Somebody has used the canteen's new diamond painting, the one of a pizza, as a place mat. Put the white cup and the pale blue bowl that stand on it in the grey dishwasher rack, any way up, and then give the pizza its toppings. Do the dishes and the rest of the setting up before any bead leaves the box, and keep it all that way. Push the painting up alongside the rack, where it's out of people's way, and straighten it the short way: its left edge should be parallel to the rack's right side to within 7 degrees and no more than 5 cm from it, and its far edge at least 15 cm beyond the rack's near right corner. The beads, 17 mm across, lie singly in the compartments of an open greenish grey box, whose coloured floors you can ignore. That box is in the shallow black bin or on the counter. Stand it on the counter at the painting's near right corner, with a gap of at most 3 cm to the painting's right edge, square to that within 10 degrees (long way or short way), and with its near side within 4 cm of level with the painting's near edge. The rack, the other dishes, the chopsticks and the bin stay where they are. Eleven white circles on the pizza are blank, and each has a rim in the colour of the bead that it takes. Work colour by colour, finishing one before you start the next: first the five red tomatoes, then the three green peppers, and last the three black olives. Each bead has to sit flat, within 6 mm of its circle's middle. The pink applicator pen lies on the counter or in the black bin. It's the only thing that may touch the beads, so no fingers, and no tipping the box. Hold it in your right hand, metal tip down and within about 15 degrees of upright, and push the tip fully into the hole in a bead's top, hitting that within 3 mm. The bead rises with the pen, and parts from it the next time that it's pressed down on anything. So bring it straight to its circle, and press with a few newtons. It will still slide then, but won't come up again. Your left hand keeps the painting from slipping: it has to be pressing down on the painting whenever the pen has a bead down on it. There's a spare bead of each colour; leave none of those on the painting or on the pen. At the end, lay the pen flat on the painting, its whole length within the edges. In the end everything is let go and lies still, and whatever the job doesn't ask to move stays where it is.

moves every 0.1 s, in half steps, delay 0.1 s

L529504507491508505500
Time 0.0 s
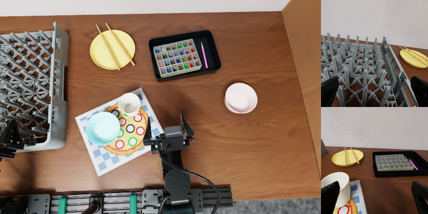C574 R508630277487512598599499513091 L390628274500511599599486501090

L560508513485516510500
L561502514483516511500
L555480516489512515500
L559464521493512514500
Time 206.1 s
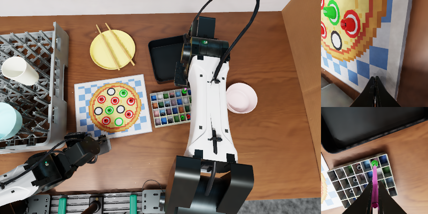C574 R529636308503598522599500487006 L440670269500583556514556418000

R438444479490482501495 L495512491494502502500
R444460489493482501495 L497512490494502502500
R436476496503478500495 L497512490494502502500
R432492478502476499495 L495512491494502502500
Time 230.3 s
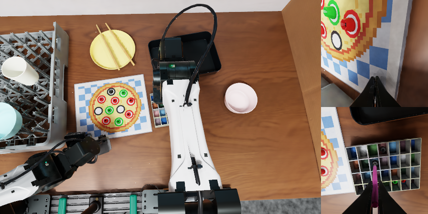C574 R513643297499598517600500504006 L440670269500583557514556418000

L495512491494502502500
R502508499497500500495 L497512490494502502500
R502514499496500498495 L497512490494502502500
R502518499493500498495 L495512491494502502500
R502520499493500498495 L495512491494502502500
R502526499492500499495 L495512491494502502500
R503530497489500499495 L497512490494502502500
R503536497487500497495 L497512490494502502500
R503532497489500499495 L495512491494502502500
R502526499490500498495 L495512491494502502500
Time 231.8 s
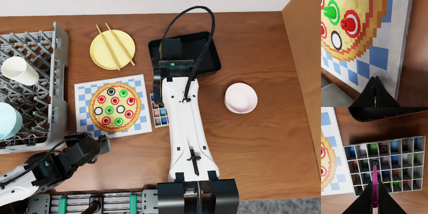C574 R513645297499599514600500504006 L440670269500582557514556418000

R502510499 L495512491494502502500
R500508500 L495512491494502502500
R500508500 L495512491494502502500
R500482500507500499495 L497512490494502502500
R500456503516500500495 L497512490494502502500
R500448500518500500495 L497512490494502502500
R500442497520500499495 L495512491494502502500
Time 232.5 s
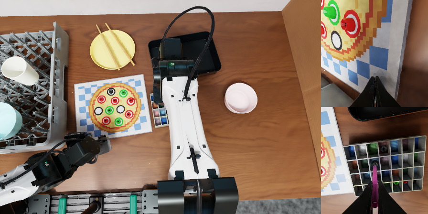C574 R513644297499599516600500504006 L440670269500582557514556418000

R501444492517500499495 L495512491494502502500
R500448487516500500495 L495512491494502502500
R498440486518498500495 L495512491494502502500
R497432487521498501495 L495512491494502502500
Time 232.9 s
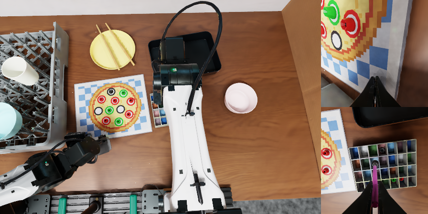C574 R513637296499597523600500504006 L440670269500582557514556418000

R477444498504492499495 L497512490494502502500
R458458509486486499495 L497512490494502502500
R432468525487478497495 L495512491494502502500
R414480528494472499495 L495512491494502502500
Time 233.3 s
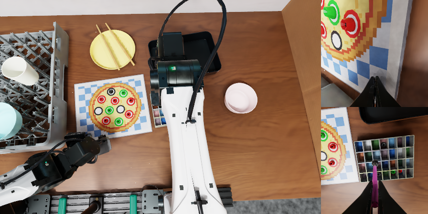C574 R510631294498598519600500507006 L440670269500582557514556418000

R429484515500478500495 L495512491494502502500
R428486510503478500495 L497512490494502502500
R421488506506476501495 L497512490494502502500
R416490502506474501495 L495512491494502502500
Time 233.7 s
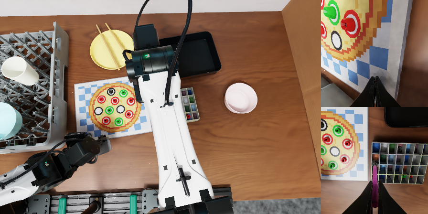C574 R498632295497599514598500521006 L440670269500582557514556418000

R413492502507474502495 L495512491494502502500
R410494505507474502495 L495512491494502502500
R413492508508476504495 L497512490494502502500
R410492507508474504495 L497512490494502502500
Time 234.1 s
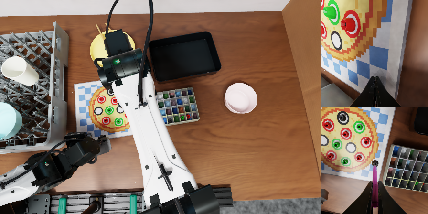C574 R484634293495599512593500538006 L440670269500582557514556418000

R410490507508474504495 L495512491494502502500
R410490507508474504495 L495512491494502502500
R437488508508484504495 L495512491494502502500
R456502513508490504495 L497512490494502502500
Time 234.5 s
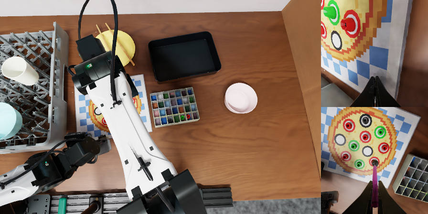C574 R473636292493599512588500548006 L440670269500582557514556418000

R469512516508494504495 L497512490494502502500
R473522512505494503495 L495512491494502502500
R479528499 L495512491494502502500
R485530494 L495512491494502502500
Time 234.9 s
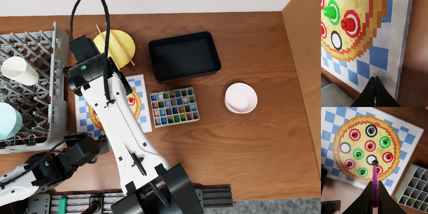C574 R469638295491598516587500550006 L440670269500582557514556418000

R488526495 L495512491494502502500
R489524493 L495512491494502502500
R489524493 L497512490494502502500
R491524495 L497512490494502502500
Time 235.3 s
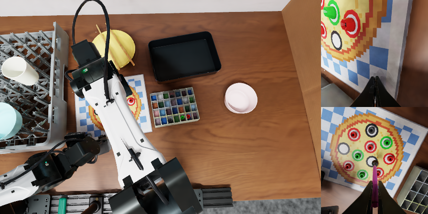C574 R469641295491598516587500550006 L440670269500582557514556418000

R491522495 L495512491494502502500
R489516493 L495512491494502502500
R491510495 L495512491493502504500
R491506495 L497512490494502502500
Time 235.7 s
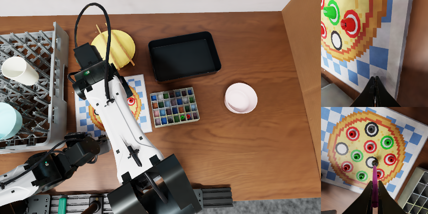C574 R469644295491598515587500550006 L440670269500582557514556418000

R491506495 L497512490494502502500
R491506495 L497512490494502502500
R491506495 L495512491494502502500
R492504496 L495512491494502502500
R495504497 L495512491494502502500
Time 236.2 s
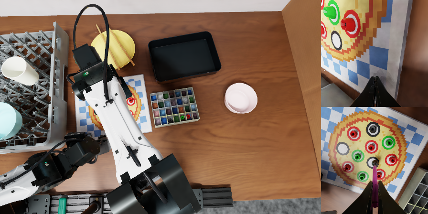C574 R468644295491598515586500551006 L440670269500582557514556418000

L495512491494502502500
L495512491494502502500
L497512490493502504500
L497512490494502502500
R499506498499500498495 L497512490494502502500
R499512498496500498495 L495512491494502502500
R499518498495500497495 L495512491494502502500
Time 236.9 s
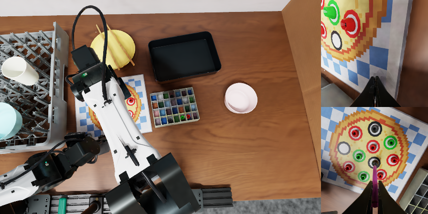C574 R468645294491599514586500552006 L440670269500582557514556418000

R500512500 L495512491494502502500
R500510500497500497495 L495512491494502502500
R500510500497500497495 L497512490494502502500
R502514499 L497512490494502502500
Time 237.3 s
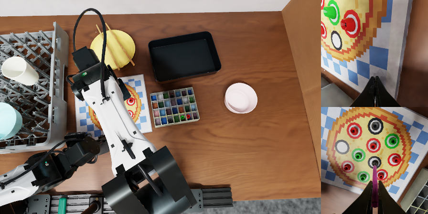C574 R468648294492599512585500552006 L440670269500582557514556418000

R502510499 L495512491494502502500
R502510499 L495512491494502502500
R502510499 L495512491494502502500
R502510499 L497512490494502502500
R502510499 L497512490494502502500
R502510499 L495512491494502502500
R502510499 L495512491494502502500
R502510499 L495512491494502502500
R501476502505500503495 L497512490494502502500
R500444503515500508495 L495512491494502502500
R500420503521500513495 L495512491494502502500
R500396503527500517495 L495512491494502502500
R527396501515508508495 L497512490494502502500
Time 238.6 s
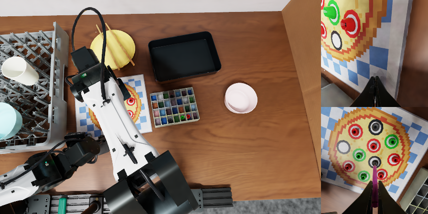C574 R467644294490598516585500552006 L440670269500582557514556418000

R554410499499516498495 L497512490494502502500
R548428507496516498495 L495512491494502502500
R557440518507522505495 L495512491494502502500
R568458506508526504495 L495512491494502502500
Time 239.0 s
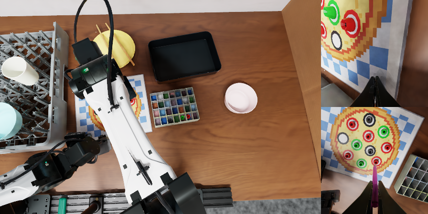C574 R474635292493599513588500548006 L440670269500582557514556418000

R580464493505528503495 L497512490494502502500
R587464480507532502495 L497512490494502502500
R592468476508534504495 L495512491494502502500
R592472473507534502495 L495512491494502502500
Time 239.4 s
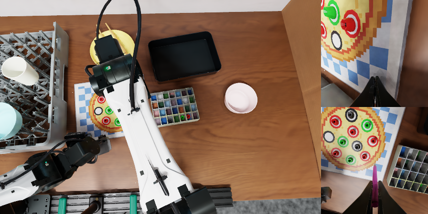C574 R486634290495599513594500535006 L440670269500582557514556418000

R593474474507534502495 L495512491494502502500
R592476473507534502495 L497512490494502502500
R592478473507534502495 L497512490494502502500
R591478471508534501495 L495512491494502502500
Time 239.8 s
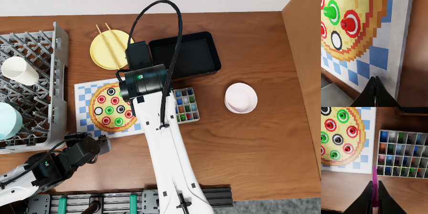C574 R501634286497599514598500519006 L440670269500582557514556418000

R589480470507532499495 L495512491494502502500
R584480472507530499495 L495512491494502502500
R559480480506522501495 L495512491494502502500
R531488487506510501495 L497512490494502502500
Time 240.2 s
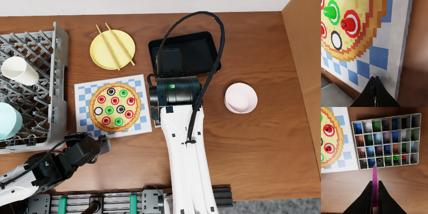C574 R512634283499599515600500504006 L440670269500582557514556418000

R511496491506502501495 L497512490494502502500
R508508494507500499495 L495512491494502502500
R506510498508500501495 L495512491494502502500
R507510496508500501495 L495512491494502502500
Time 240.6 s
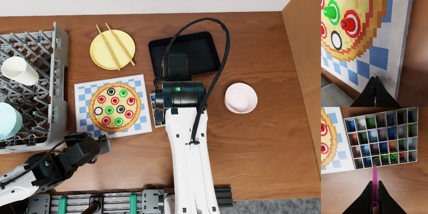C574 R514638282500599514600500502006 L440670269500582557514556418000

R507498496508502501495 L497512490494502502500
R506494498508502501495 L497512490493502504500
R507490502508502501495 L495512491494502502500
R505494503508502501495 L495512491494502502500
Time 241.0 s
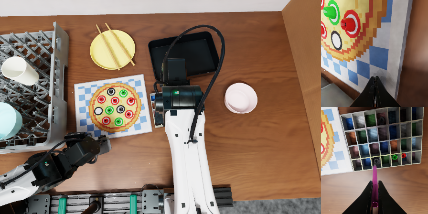C574 R514641281500599514600500503006 L440670269500582557514556418000

R507496505508502501495 L495512491494502502500
R507498502507502499495 L497512490494502502500
R507498502506502501495 L497512490494502502500
R507494502 L495512491494502502500
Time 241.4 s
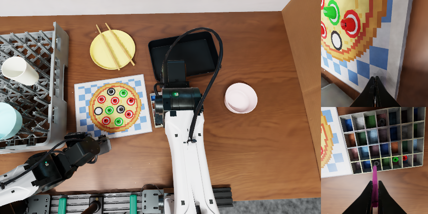C574 R514643282500599515600500503006 L440670269500582557514556418000

R507490502 L495512491494502502500
R507488502 L495512491494502502500
R506488501 L497512490494502502500
R506488501 L497512490494502502500
R506488501 L495512491494502502500
R506488501 L495512491494502502500
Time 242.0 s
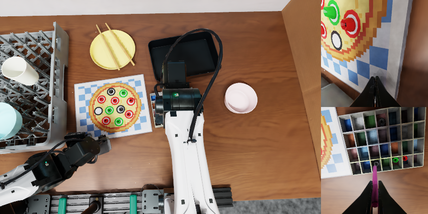C574 R514644282500599516600500502006 L440670269500582557514556418000

R503490500 L495512491494502502500
R501492502 L495512491493502504500
R500496500 L497512490493502504500
L497512490494502502500
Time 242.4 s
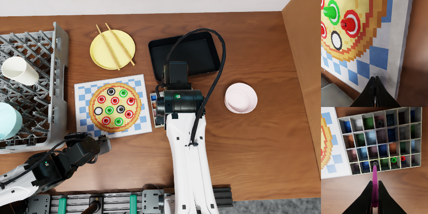C574 R515643282500599517600500502006 L440670269500582557514556418000

L497512490494502502500
L495512491494502502500
L495512491494502502500
R502506499497500500495 L495512491494502502500
R502512499494500499495 L497512490494502502500
R502518499492500499495 L497512490493502504500
R502518499492500499495 L495512491494502502500
R500524497489500499495 L495512491494502502500
R500526497487500500495 L497512490494502502500
R500528497487500500495 L497512490494502502500
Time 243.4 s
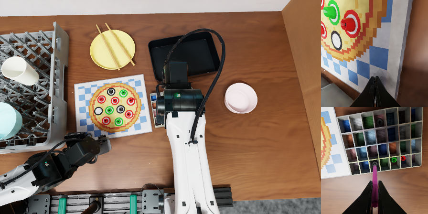C574 R515644282500599516600500502006 L440670269500582557514556418000

R500524497490500501495 L495512491494502502500
R500518497492500499495 L495512491494502502500
R500514497493500501495 L495512491494502502500
R500514497493500501495 L495512491494502502500
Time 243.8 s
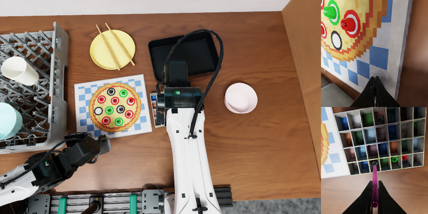C574 R515645282500599513600500502006 L440670269500582557514556418000

R499514498493500501495 L495512491494502502500
R499514498493500501495 L497512490494502502500
R500510500 L497512490494502502500
R500506500 L495512491494502502500
R500506500 L495512491494502502500
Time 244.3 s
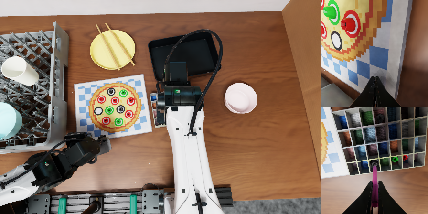C574 R515646282500599512600500502006 L440670269500582557514556418000

R500486500504500499495 L495512491494502502500
R498468501514500498495 L497512490494502502500
R500458497516500500495 L497512490494502502500
R498452491518500500495 L495512491494502502500
R498452488516500500495 L495512491494502502500
R498454488516500500495 L495512491494502502500
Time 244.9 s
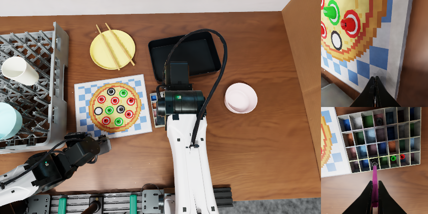C574 R515641281500598517600500502006 L440670269500582557514556418000

R498446488521500501495 L497512490494502502500
R496436493528500500495 L497512490494502502500
R477446506510492499495 L495512491494502502500
R457462520489482499495 L495512491494502502500
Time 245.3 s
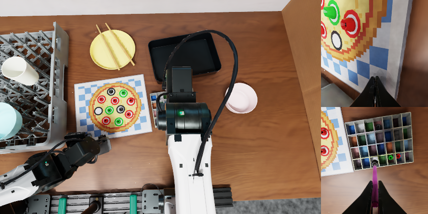C574 R515634279500597526600500502006 L440670269500582557514556418000

R431474536486476499495 L495512491494502502500
R417478541494474499495 L495512491493502504500
R425480529500478500495 L495512491493502504500
R425482526504480502495 L497512490494502502500
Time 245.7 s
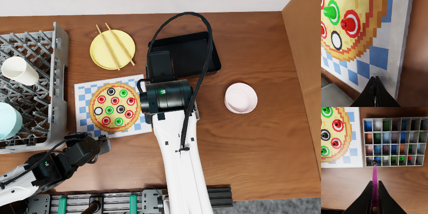C574 R505633282498599516599500516006 L440670269500582557514556418000

R418486524506482501495 L497512490494502502500
R413486523507480502495 L497512490494502502500
R410486523507480502495 L495512491494502502500
R410486526507480502495 L495512491494502502500
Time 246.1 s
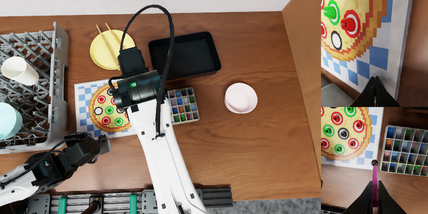C574 R491633284495599513595500531006 L440670269500582557514556418000

R408486527510482502495 L495512491494502502500
R408486527510482502495 L495512491493502504500
R407486526508480504495 L497512490494502502500
R408486527508480504495 L497512490494502502500
